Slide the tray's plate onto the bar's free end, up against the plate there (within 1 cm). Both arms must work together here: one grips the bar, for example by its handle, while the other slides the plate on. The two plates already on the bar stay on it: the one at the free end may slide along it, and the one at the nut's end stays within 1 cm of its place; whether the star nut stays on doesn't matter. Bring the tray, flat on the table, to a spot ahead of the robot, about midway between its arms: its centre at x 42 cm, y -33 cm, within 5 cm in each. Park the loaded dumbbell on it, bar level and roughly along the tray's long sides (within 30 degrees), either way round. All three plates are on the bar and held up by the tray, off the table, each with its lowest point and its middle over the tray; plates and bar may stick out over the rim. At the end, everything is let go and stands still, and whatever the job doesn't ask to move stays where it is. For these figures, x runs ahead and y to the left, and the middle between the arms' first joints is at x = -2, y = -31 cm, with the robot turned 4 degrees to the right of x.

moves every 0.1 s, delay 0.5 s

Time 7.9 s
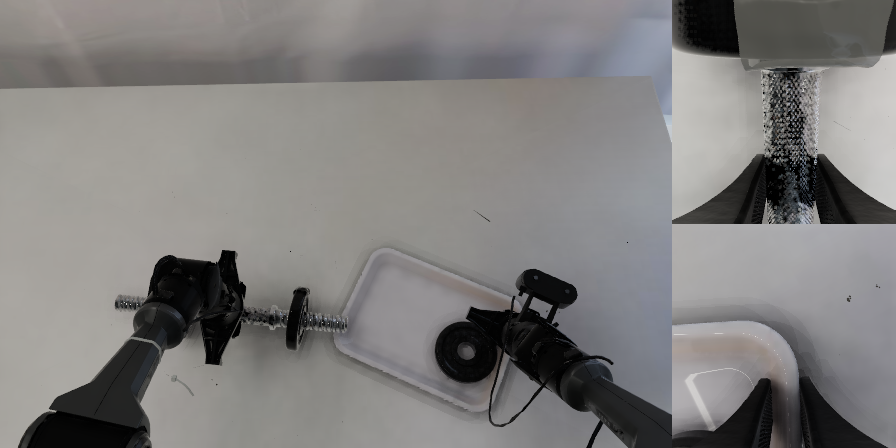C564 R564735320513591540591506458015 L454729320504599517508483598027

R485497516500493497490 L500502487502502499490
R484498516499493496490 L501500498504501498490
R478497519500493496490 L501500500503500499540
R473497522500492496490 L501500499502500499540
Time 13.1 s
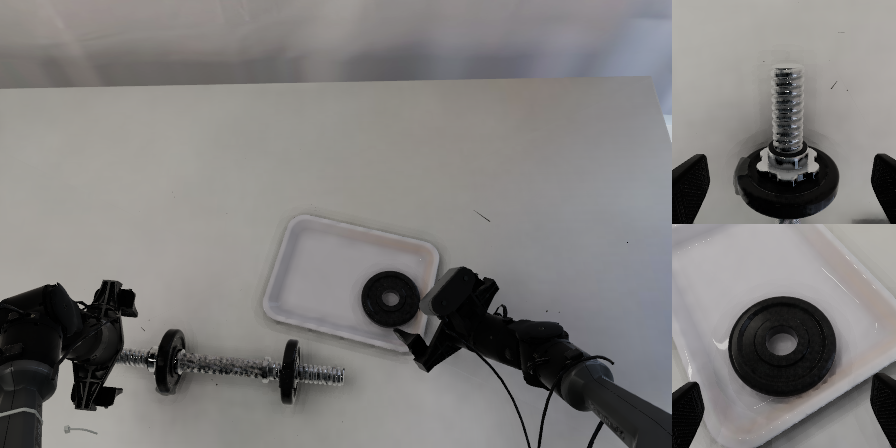C564 R528723323447569549567499574098 L420710304503599512510487599098

R501502500
R501502500
hold
hold
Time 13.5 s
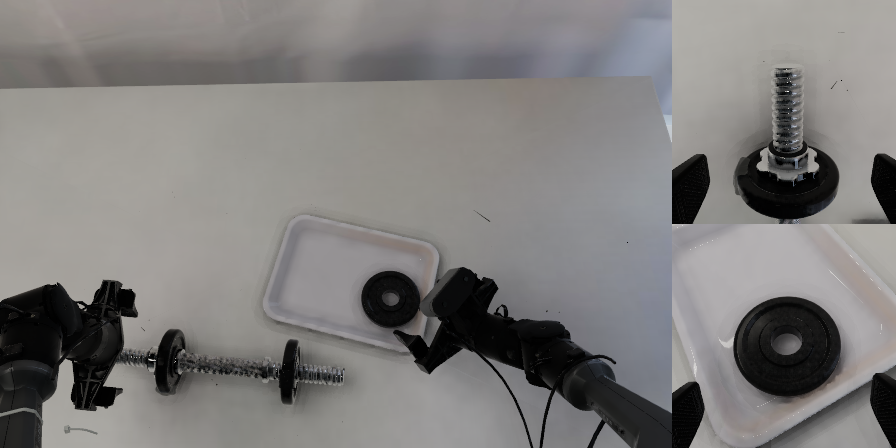C564 R528723323447569548567499574098 L420710304503599512510487599098

hold
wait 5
R497501502
R494502505
R488504512
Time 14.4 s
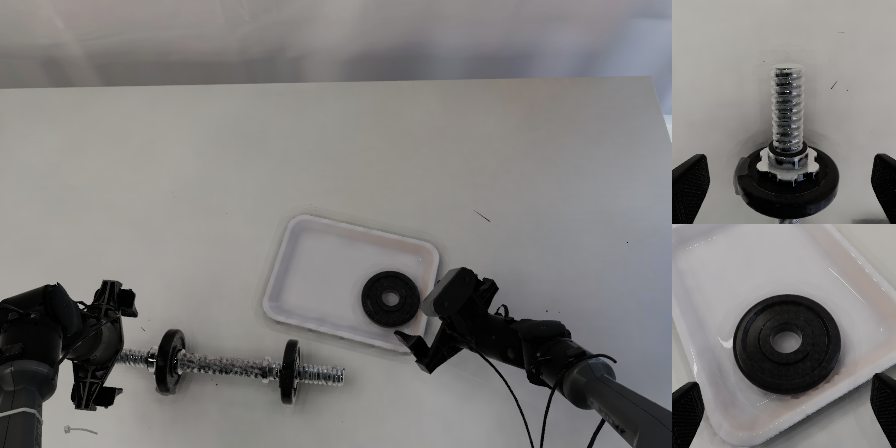C564 R528723323447570548567500575098 L420710304503599512510487599098

R482506517
R479511518
R480514518
R487511512
R491512510
R492512508
R492513508
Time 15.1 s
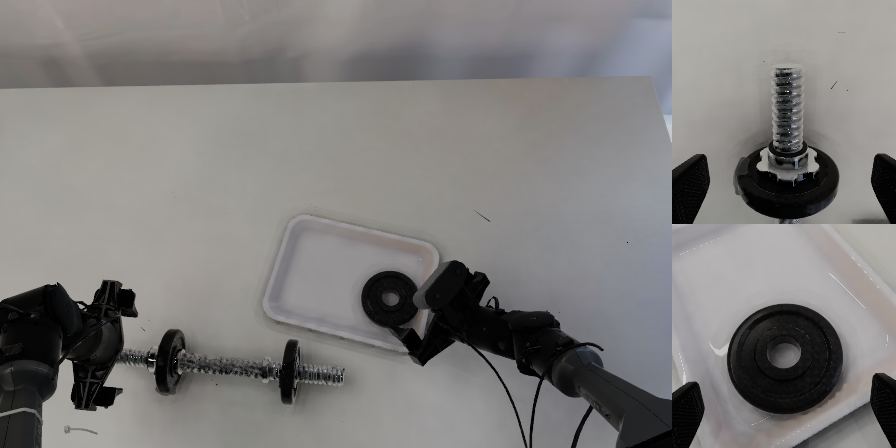C564 R523726327446570547566501575098 L420710304503599512510487599098

R495508506
R496506506
R495506505
R495507505
